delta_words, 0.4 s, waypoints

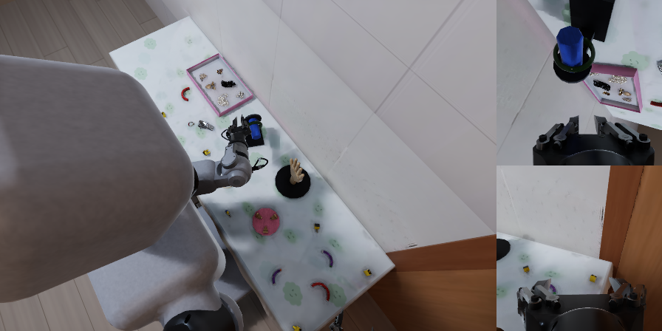R 305 866 -112, 44 58 68, 84 0 -54, 88. L -35 913 576, 0 40 92, -92 37 -16, 22. Camera 1105, 0 93 38, 100 0 0

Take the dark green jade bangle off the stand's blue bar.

L right 17 down 68 near 14 tipnear 13 cw 8 tipright 22 close 1
